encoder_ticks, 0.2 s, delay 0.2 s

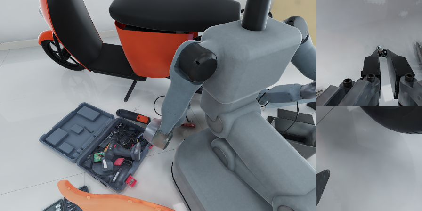R joints -105 55 30 92 24 6 -12, 290 -335 98, 76 22 -60, 28 -96 0, 101. L joints 62 -70 22 -85 -33 22 -25, 401 -12 54, 62 -28 -73, -42 -91 0, 10. Camera -390 541 1033, 62 -32 -71, -46 -89 0
850,2678,2393,3096,2322,2119,1916,101,2748,1257,2304,1081,1678,2304,1760,10

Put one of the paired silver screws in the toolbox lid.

850,2678,2393,3096,2322,2119,1916,101,2754,1320,2276,1029,1653,2317,1785,0
